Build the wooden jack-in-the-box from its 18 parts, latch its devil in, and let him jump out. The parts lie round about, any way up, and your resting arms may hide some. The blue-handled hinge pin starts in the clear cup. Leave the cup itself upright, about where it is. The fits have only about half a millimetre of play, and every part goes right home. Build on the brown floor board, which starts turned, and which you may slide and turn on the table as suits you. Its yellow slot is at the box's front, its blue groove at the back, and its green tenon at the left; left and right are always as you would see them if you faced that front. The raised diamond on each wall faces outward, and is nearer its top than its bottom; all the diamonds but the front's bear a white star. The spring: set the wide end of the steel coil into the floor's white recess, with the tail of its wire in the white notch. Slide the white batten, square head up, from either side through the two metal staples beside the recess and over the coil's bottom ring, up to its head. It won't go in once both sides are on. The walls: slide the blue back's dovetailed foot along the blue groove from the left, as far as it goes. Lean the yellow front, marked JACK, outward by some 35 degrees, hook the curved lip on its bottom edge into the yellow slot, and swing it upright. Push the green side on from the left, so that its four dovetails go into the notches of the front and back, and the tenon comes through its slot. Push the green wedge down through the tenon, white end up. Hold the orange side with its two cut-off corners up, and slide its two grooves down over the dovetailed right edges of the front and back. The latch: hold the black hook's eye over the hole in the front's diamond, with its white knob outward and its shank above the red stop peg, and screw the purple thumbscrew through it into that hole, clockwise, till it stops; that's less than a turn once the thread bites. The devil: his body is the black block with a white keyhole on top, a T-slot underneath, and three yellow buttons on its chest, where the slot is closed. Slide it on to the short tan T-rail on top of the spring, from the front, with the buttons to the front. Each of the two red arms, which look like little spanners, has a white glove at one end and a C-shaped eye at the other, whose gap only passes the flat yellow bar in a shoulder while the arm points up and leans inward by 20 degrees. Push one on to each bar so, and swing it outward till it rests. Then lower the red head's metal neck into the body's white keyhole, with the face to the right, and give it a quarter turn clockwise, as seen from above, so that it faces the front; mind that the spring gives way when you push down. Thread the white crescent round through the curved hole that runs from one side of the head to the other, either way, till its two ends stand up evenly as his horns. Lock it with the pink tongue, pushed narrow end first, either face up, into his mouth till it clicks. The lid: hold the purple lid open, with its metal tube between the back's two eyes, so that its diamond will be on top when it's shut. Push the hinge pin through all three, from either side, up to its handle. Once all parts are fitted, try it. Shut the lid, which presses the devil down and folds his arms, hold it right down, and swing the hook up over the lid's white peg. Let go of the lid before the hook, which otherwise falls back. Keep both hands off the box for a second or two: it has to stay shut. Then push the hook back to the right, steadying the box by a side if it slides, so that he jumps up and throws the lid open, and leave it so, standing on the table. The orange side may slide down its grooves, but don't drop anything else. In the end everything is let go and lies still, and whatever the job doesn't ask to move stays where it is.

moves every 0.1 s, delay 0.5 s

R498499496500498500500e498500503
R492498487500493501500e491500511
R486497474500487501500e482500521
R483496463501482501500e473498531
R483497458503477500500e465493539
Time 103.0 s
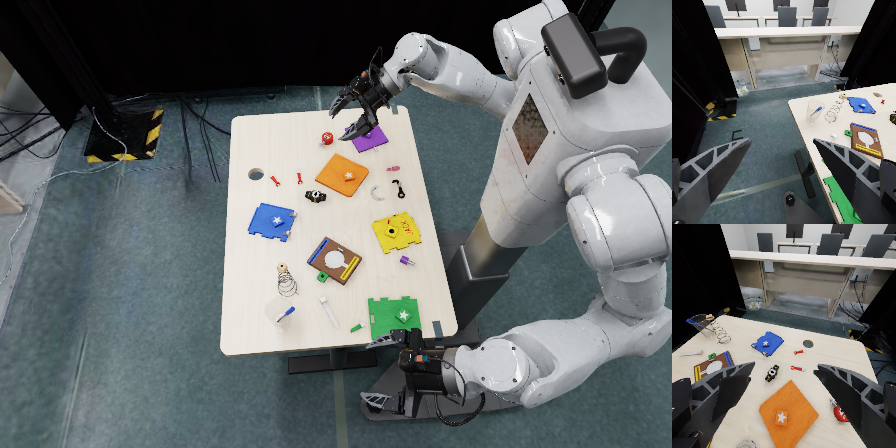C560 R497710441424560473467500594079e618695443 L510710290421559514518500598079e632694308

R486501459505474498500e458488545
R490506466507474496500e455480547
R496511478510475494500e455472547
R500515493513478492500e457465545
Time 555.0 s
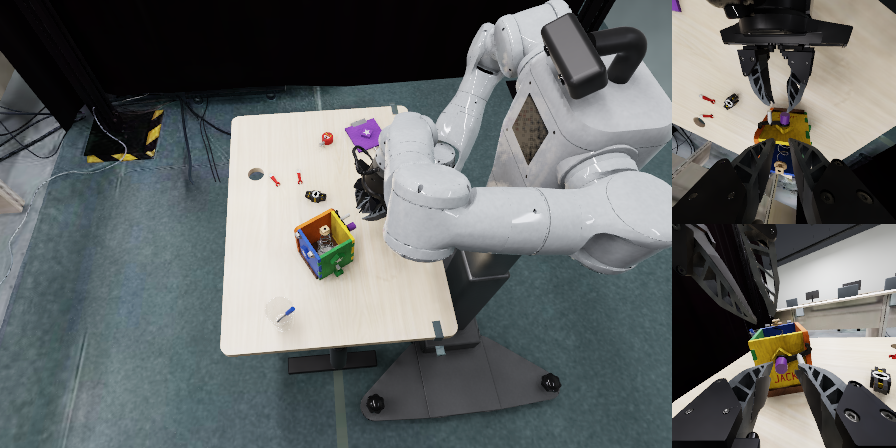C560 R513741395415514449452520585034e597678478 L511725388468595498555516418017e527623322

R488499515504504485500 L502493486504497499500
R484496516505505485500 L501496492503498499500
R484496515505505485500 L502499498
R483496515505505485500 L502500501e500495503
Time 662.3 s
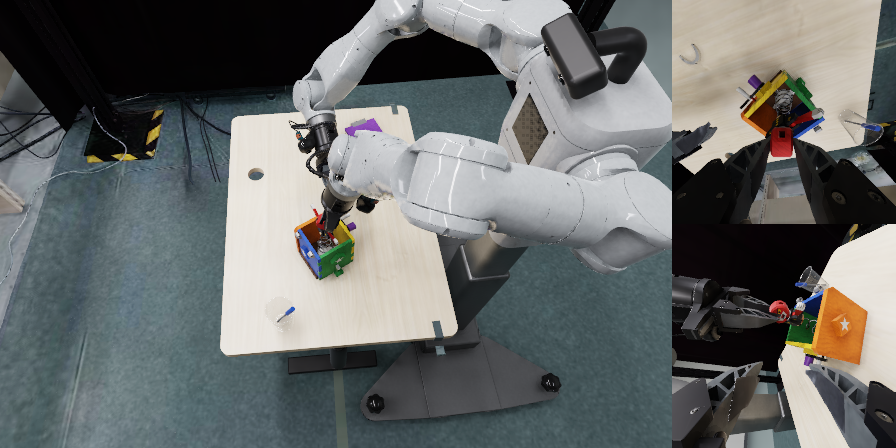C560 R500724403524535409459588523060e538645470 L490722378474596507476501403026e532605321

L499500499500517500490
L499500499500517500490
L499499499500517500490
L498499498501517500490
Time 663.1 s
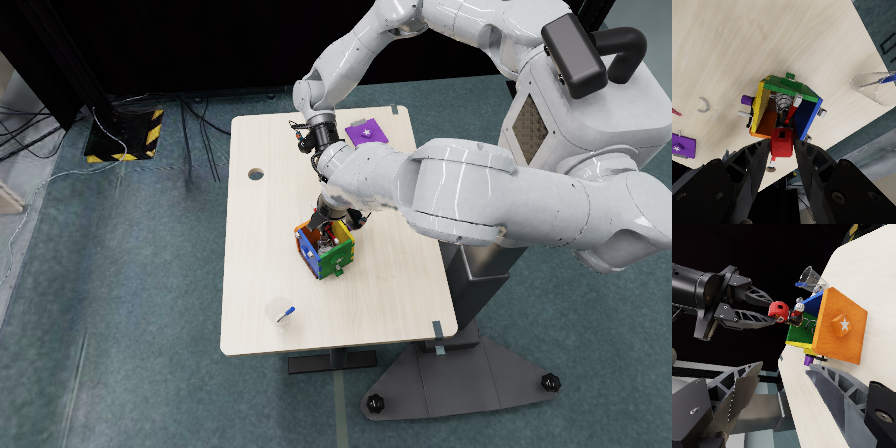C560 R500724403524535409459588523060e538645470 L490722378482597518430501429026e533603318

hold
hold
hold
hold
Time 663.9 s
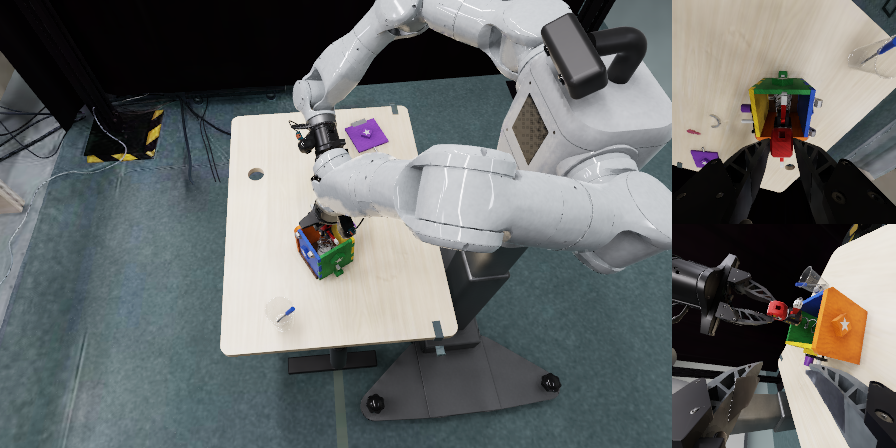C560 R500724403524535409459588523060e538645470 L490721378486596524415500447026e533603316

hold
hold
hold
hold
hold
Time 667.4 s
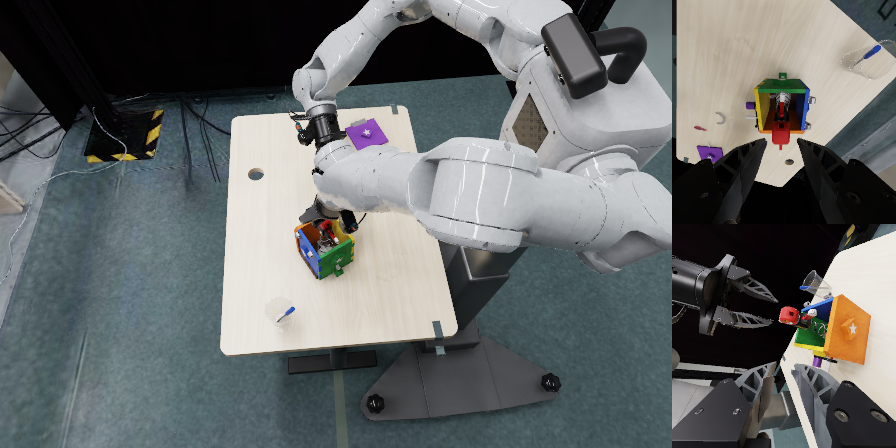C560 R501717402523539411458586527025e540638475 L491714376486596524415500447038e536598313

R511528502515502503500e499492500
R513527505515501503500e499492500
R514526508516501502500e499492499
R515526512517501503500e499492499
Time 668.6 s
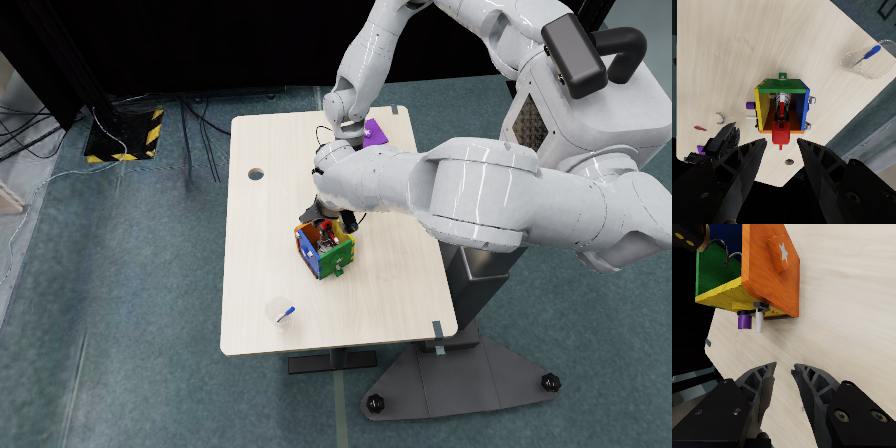C560 R512749412508587452453546576025e540630475 L491714376486596524416500447038e536598313

R516500521513499501500e501493500
R514499519511500501500e500494500
R513498517509500501500e500495500
R510498514508499501500e500496500
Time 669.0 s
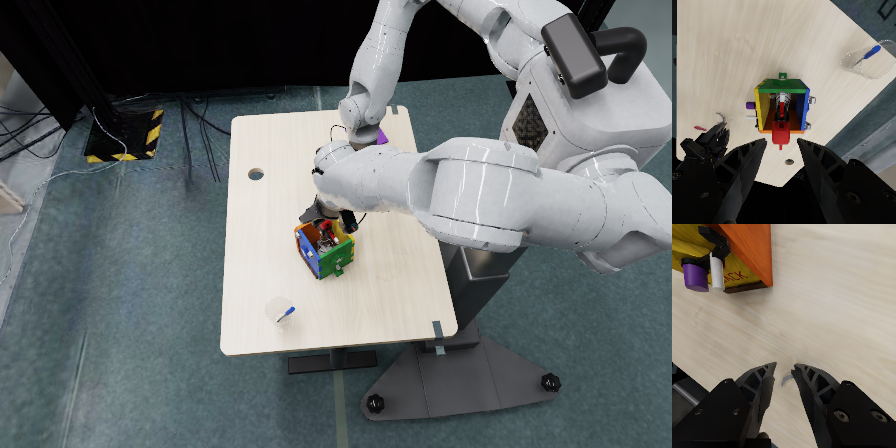C560 R519754423504597475453524585025e541627475 L491714376486596524416500447038e536598313

R507498509506499501500e500497499
R504499505503500500500e500498499
R502499501e500499500
hold
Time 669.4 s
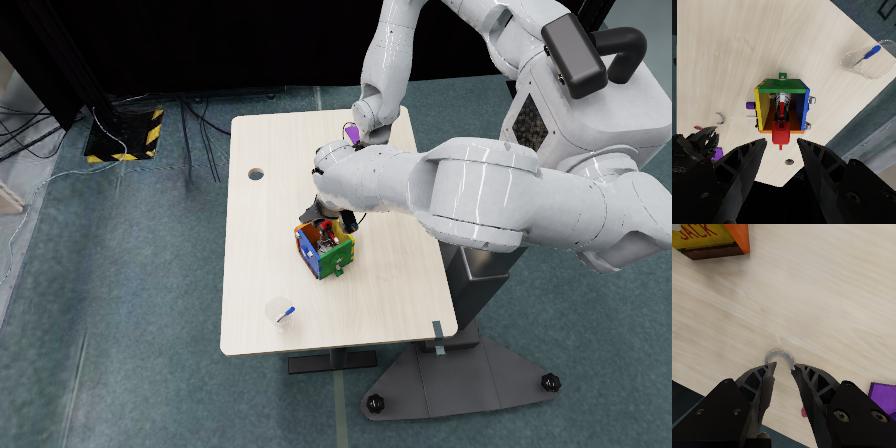C560 R525755432501600493452507588025e541624475 L491714376486596524416500447038e536598313

hold
hold
hold
hold
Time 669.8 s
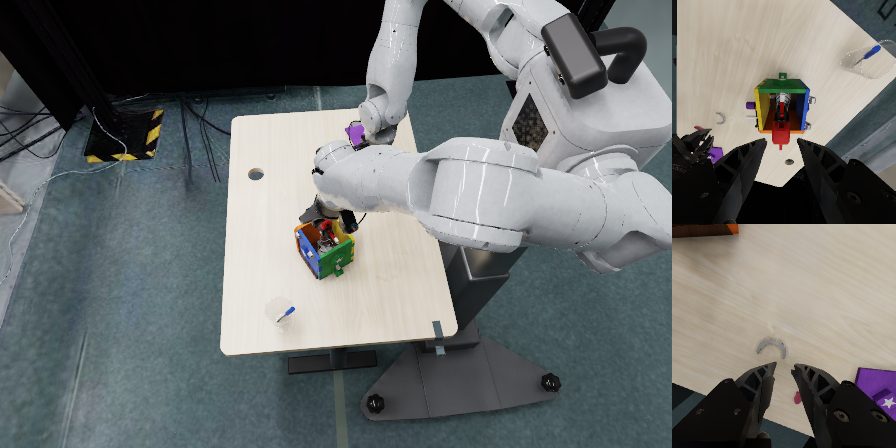C560 R527754435500600500452500588025e541623475 L491714376486596524416500447038e536598313

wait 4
R500507500
R500514499
R500519499
R500519499500499500500
R501517500
R501512500
R500509500
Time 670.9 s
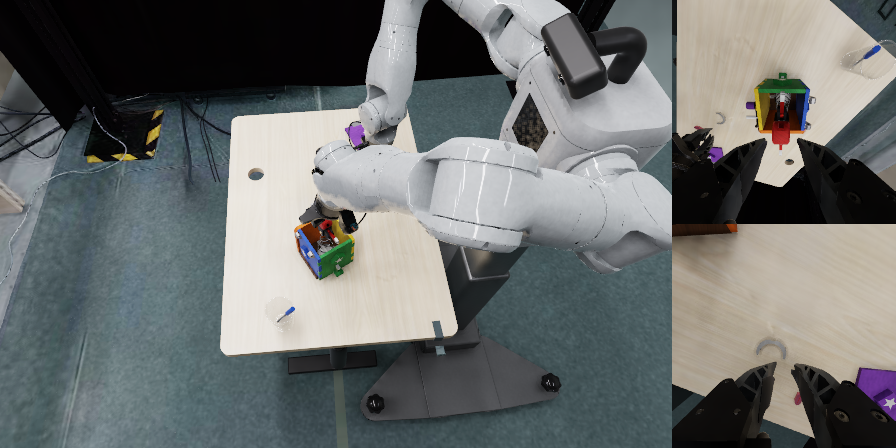C560 R527756435500600500452500588025e541624475 L491714376486596524416500447038e536598313

R499509500
R500508500
R500507500
R500505499
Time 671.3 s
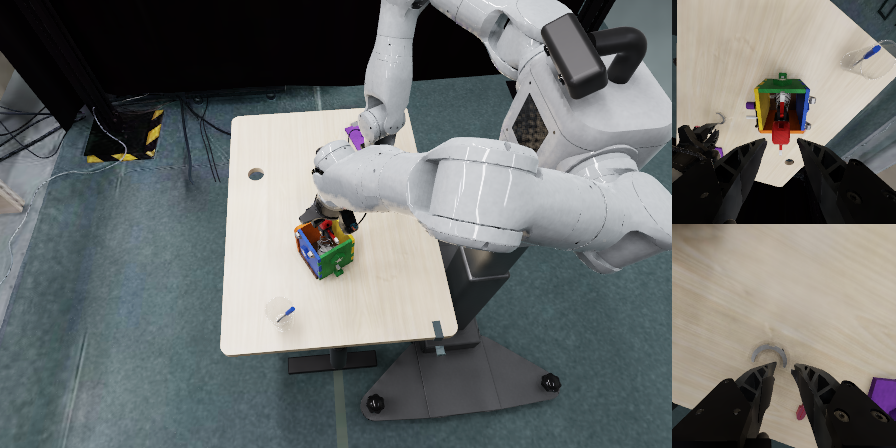C560 R527762435500600500451500587025e537629472 L491714376486596524416500447038e536598313

R499505499
R499506500
R499506500
R500504500
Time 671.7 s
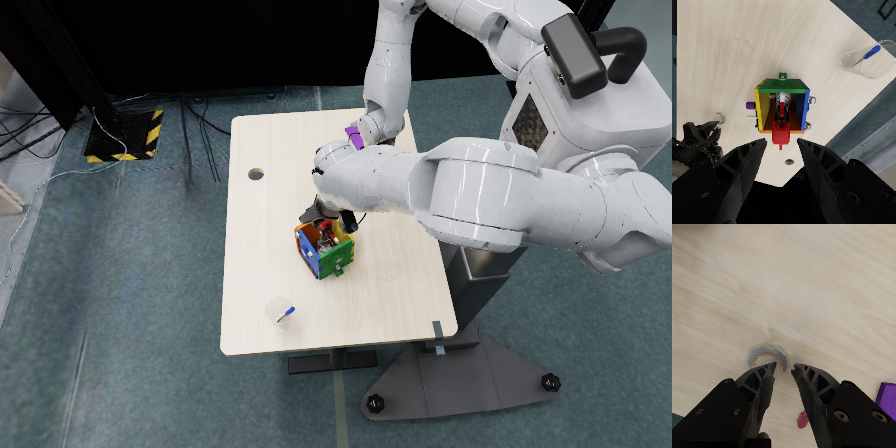C560 R527765435500600500451500587025e536631471 L491714376486596524416500447038e536598313

R500502499500499501475
R499501500500499501475
R500500500500500500488
hold
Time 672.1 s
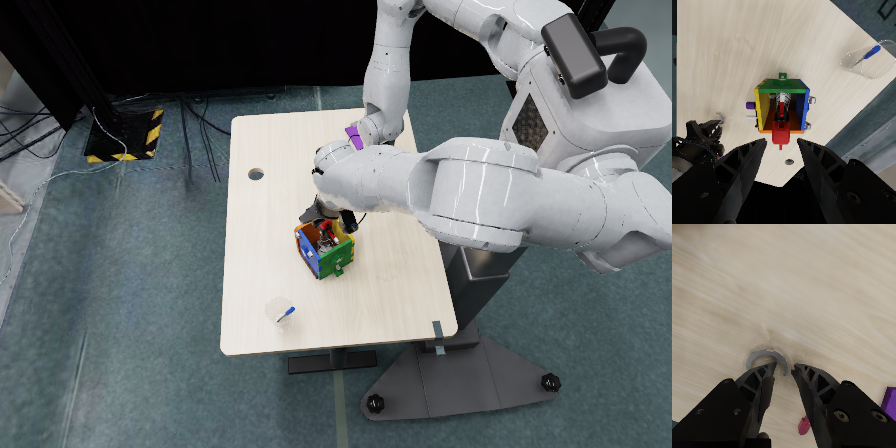C560 R527767435500600500451500587025e536632470 L491714376486596524416500447038e536598313

hold
hold
hold
hold
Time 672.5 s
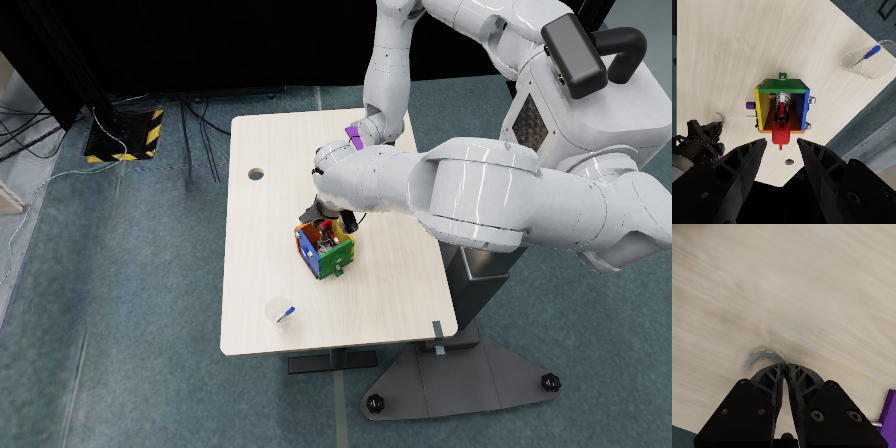C560 R527768435500600500451500587005e535633470 L491714376486596524416500447038e536598313

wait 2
R500496500
R500492500
R501485501
R501480501
R500482500
R499486500
R500493501
R500498501
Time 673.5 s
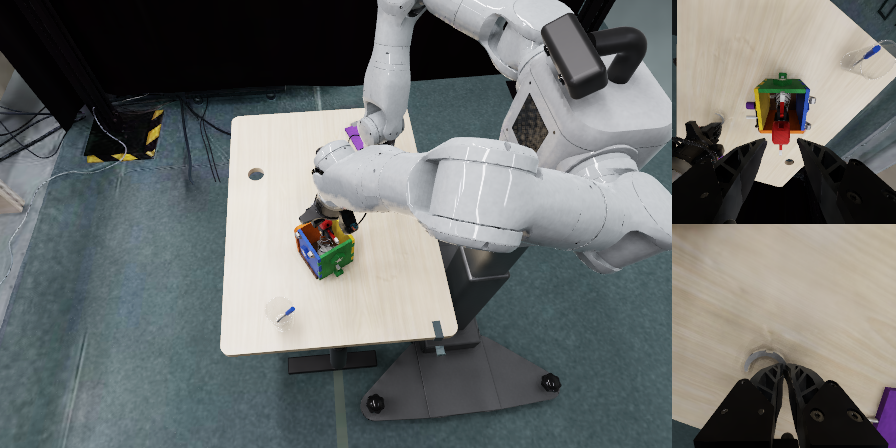C560 R527765435500600500451500587005e536631470 L491714376486596524416500447038e536598313

R502500501
R502500501
hold
hold
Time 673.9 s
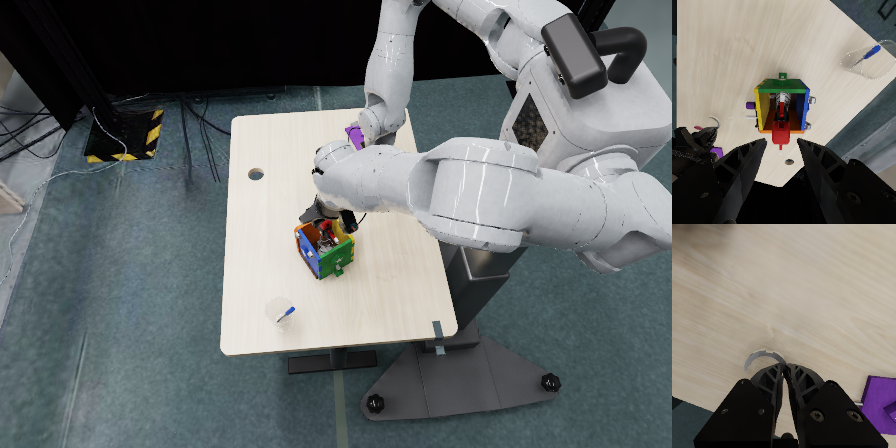C560 R526759434500600500451500587005e538627473 L491714376486596524416500447038e536598313

hold
L500499500501497500521
L500498499502495500521
L500495499505491501512
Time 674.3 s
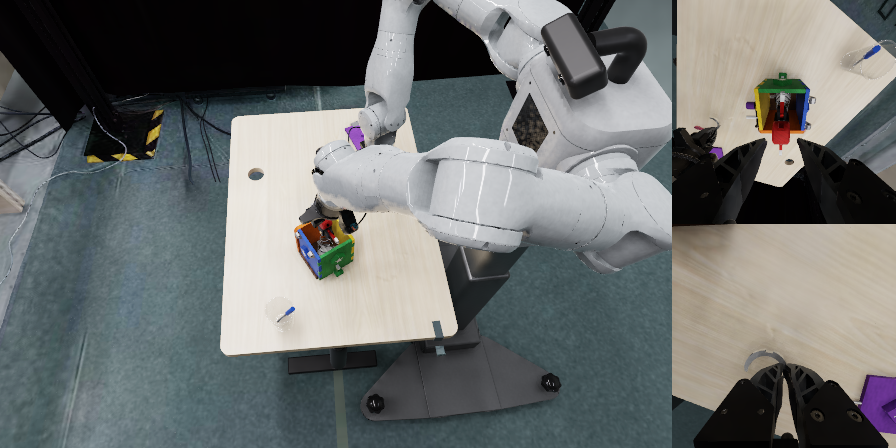C560 R527759435500600500451500587005e539626473 L491714376486596524416500447038e536598313

L499492499507487501500
L500492497508485501500
L500493497508484501500
L501496496509484500500
L500498495510485500500
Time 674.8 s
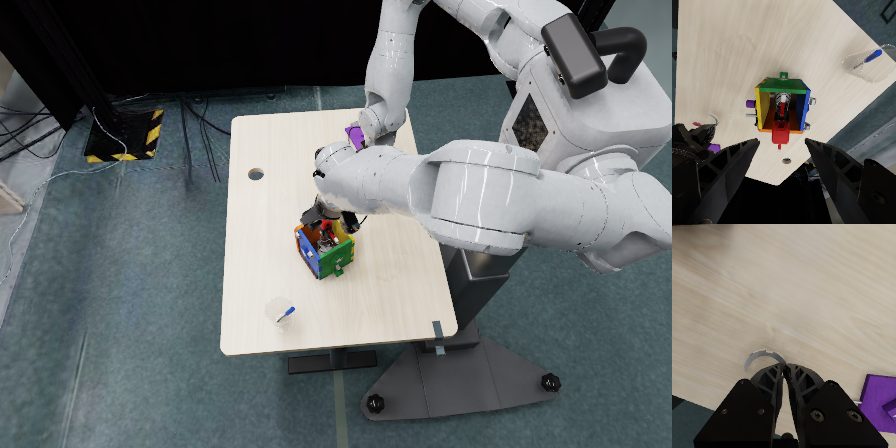C560 R527759435500600500451500587005e539626473 L491713376484595525419502442058e536597311

L500500494510484499500
L501502493510484498500
L501502493511485499500
L501502493511485498500
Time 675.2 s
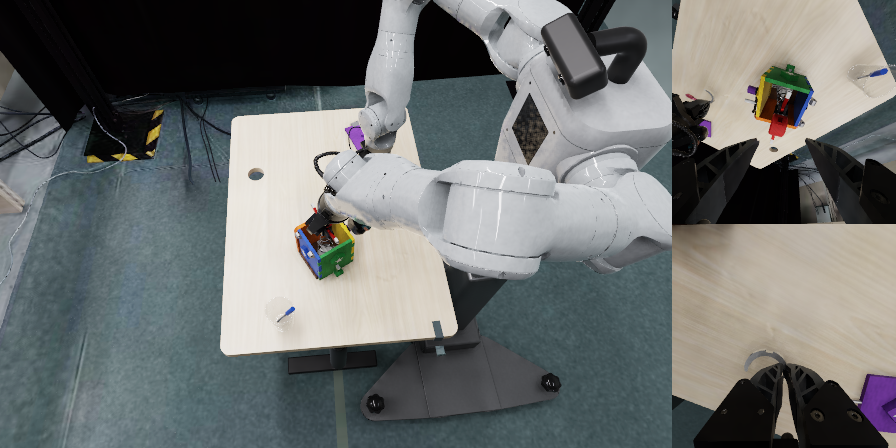C560 R527759435500600500451500587005e539626473 L490710375476592532434508425059e538597304

L502503493511485497500
L501502494511485498500
L502502493512486498500
L502502493513486497500
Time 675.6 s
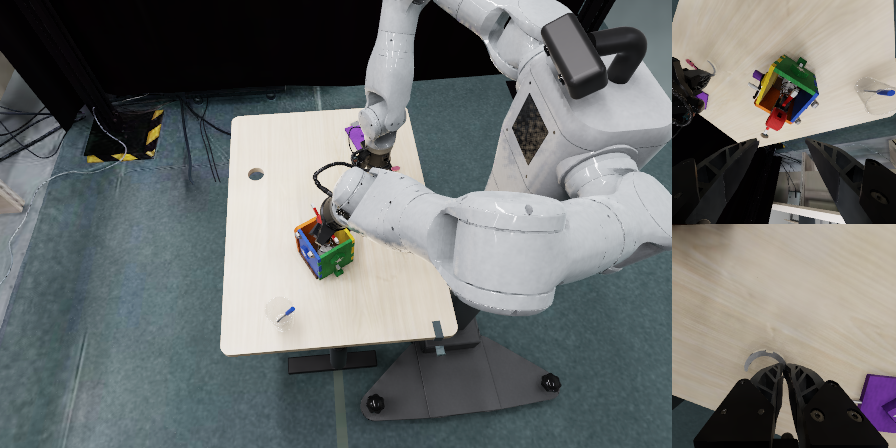C560 R527759435500600500451500587005e539626473 L489709373468586539453521414059e540599296

L501503493513486496500
L501502494513487496500
L501502495513487496500
L500501495513487497500
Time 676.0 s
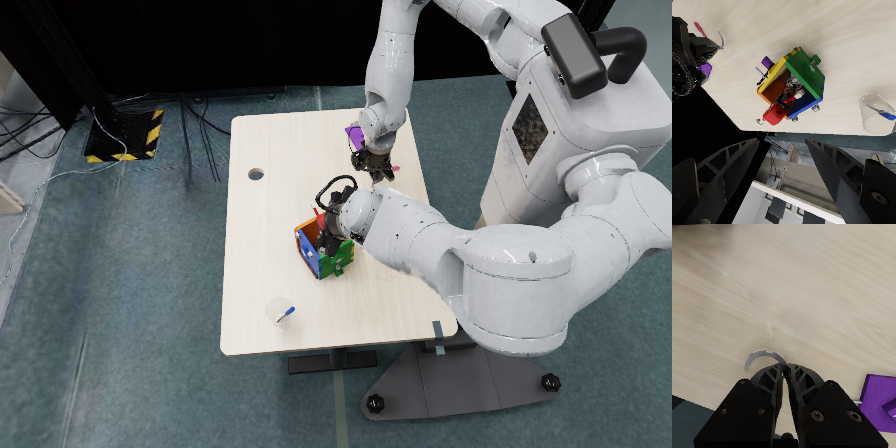C560 R527759435500600500451500587005e539626473 L488709370460580545473537411059e543604288

L501501495514487496500
L501501494515488496500
L500501494515488496500
L500502494515488495500
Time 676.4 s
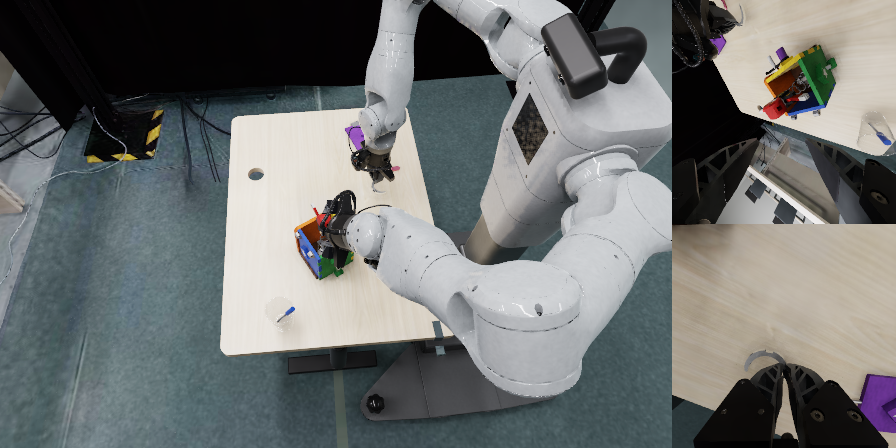C560 R527759435500600500451500587005e539626473 L488709367454573551493554416059e546610279

L500502494515489495500
L500501494515490495500
L500501493515490495500
L499501493515490495500
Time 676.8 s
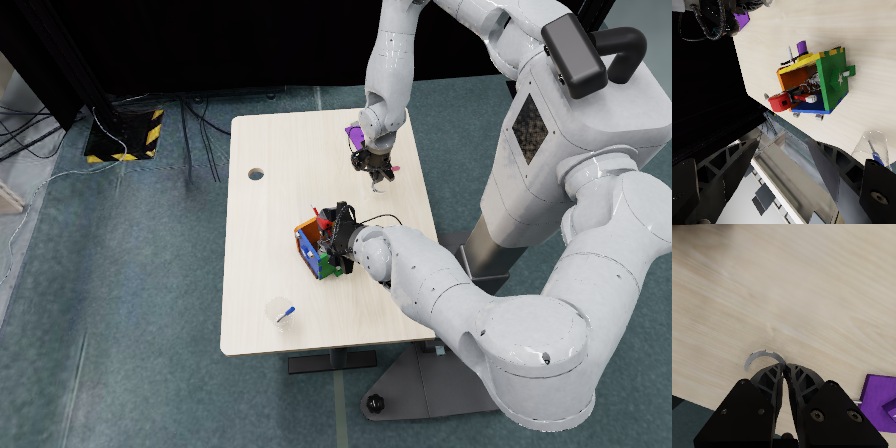C560 R527759435500600500451500587005e539626473 L488709365448564556510570429059e550617272

L499504493516490495500
L499505494516491494500
L500514494516492494500
L499518495515492495500
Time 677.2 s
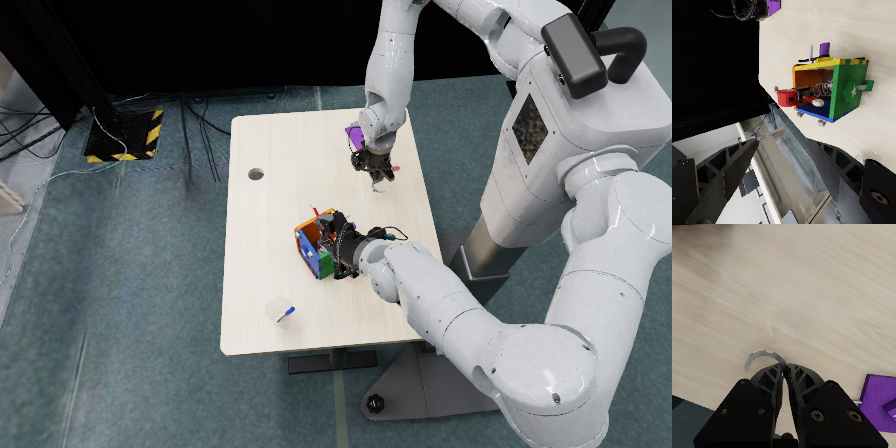C560 R527759435500600500451500587005e539626473 L487708362443555561525582449059e555625267

L501516495509495496500
L500513498506497497500
L499512498506497498500
L500514499506497497500
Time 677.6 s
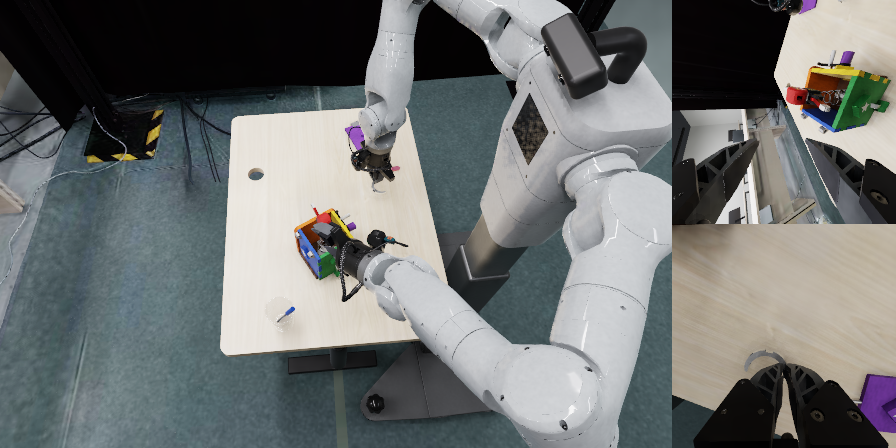C560 R527759435500600500451500587005e539626473 L487709360438545565537589473059e559631263

L500511499505498498500
L500508500504499499500
L501507500502499499500
L500506500502499499500
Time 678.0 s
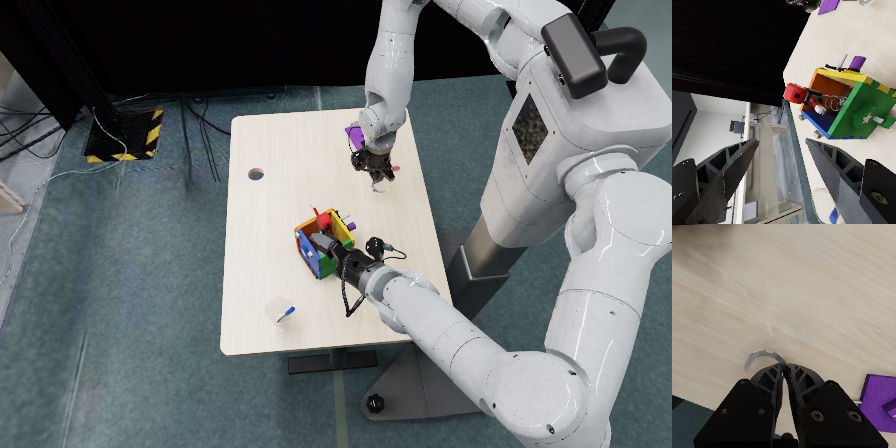C560 R527759435500600500451500587005e539626473 L486715359436539566543590489059e559637263

L500506500503499499500
L500506500503499499500
L500506500503499498500
L500504500
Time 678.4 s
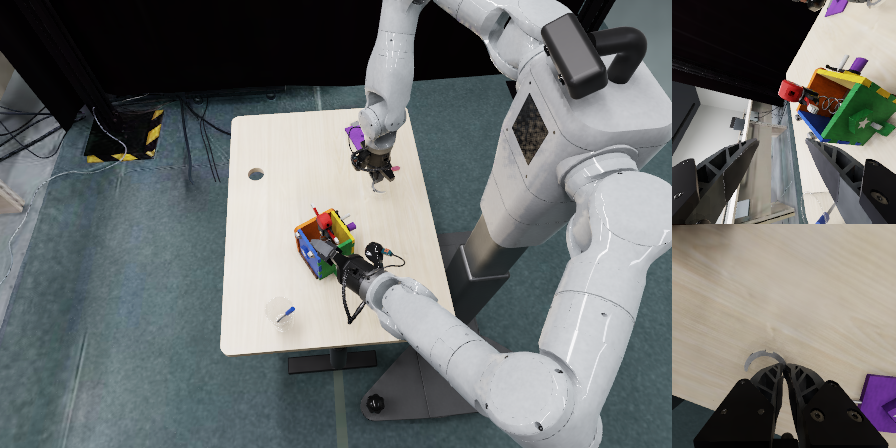C560 R527759435500600500451500587005e539626473 L486718359435536567545589496059e558641264

L500502500
hold
hold
hold
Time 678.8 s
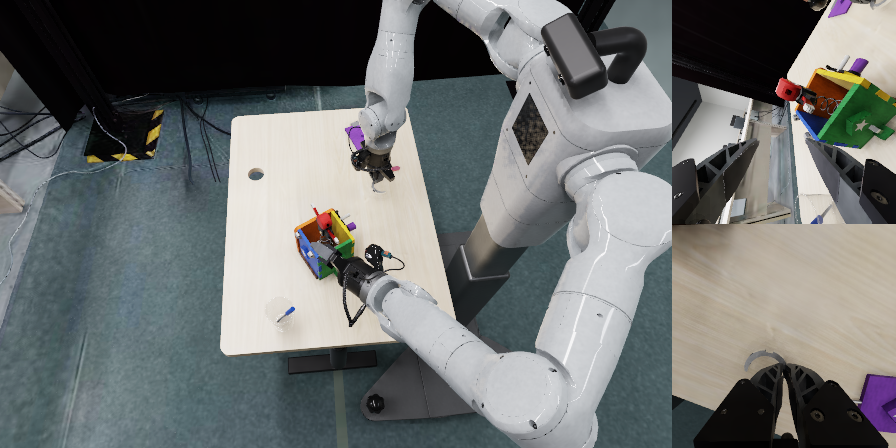C560 R527759435500600500451500587005e539626473 L486720358434534567547588500059e558643265

R485489491499500502496e500494500
R450457467495499508496e501480498
R414415439491497515496e504464497
R437435454494497512496e503474497
R443422452493494514496e506472497
R452406449493493512496e511467498
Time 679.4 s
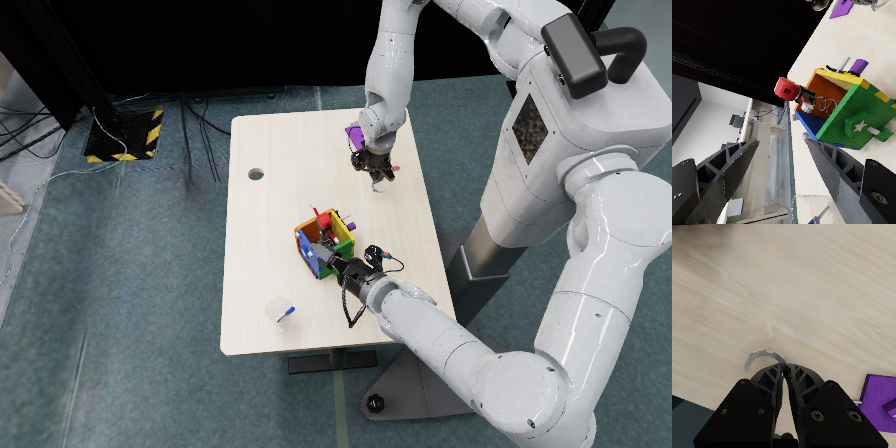C560 R526758434500600500451500587005e539625473 L486721358434534567547588501059e558643265

R453410453493493514496e510471498
R481458479497496507496e505486499
R496490495
hold
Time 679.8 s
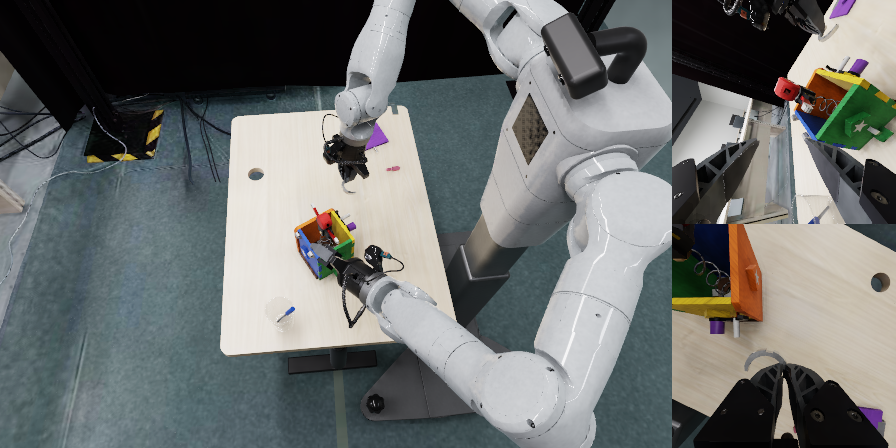C560 R503734418487599492449500586005e540616472 L486721358434534567547588501059e558643265

hold
hold
R500497496499499503496
R499495493498498505496
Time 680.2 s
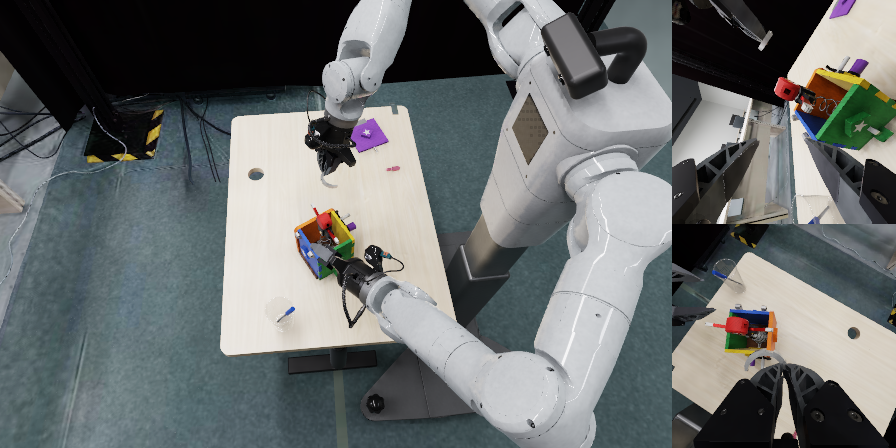C560 R491709405475596484443499582005e543608472 L486721358434534567547588501059e558643265

R499492488496497509496
R498490484493496513496
R500491484492495516496
R500495487492495516496
R503500490493495515496
R502501492493496516496
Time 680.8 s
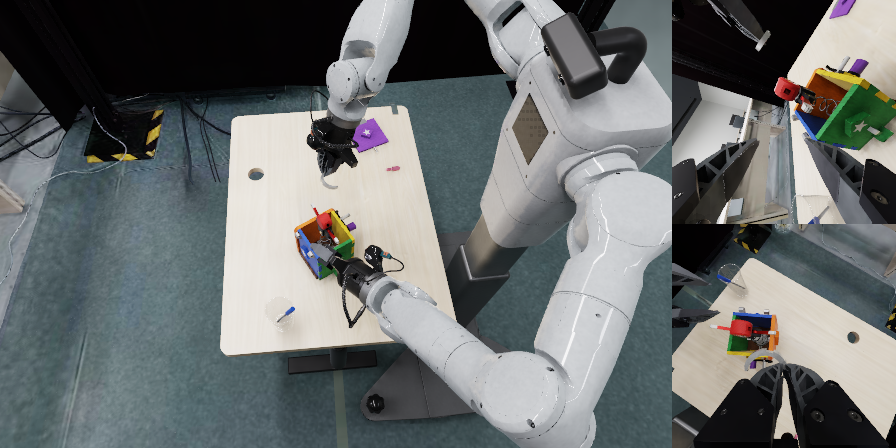C560 R490708403471594482442497581005e544608473 L486721358434534567547588501059e558643265

R503502492493496516496
R504503493493496516496
R504504493494497516496
R504505494494497516496
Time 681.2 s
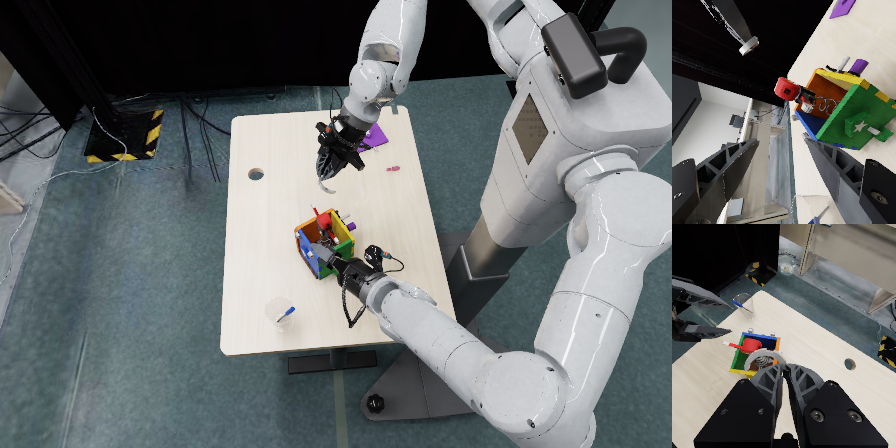C560 R488704397451582470437491577005e548612478 L486721358434534567547588501059e558643265

R504505493494497516496
R504506494495498515496
R503506493496498516496
R503506492495497516496
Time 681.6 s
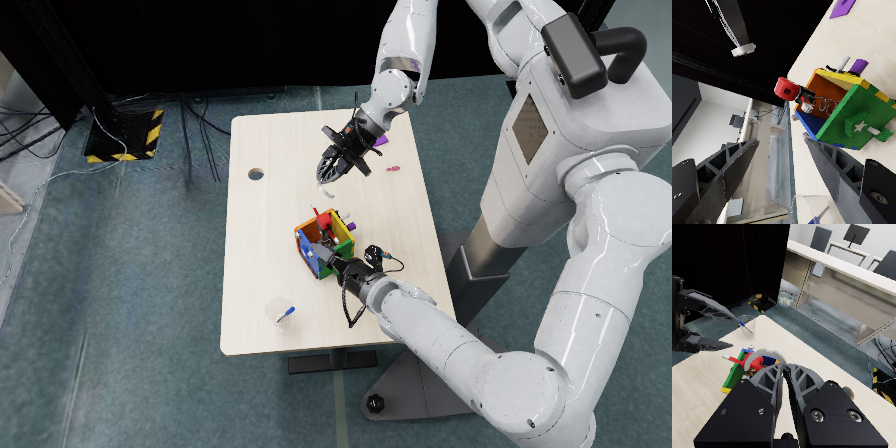C560 R488703393434562459436481574005e551618482 L486721358434534567547588501059e558643265

R504509491495497516496
R502511491496499516496
R502514486496499515496
R502516485497499512496
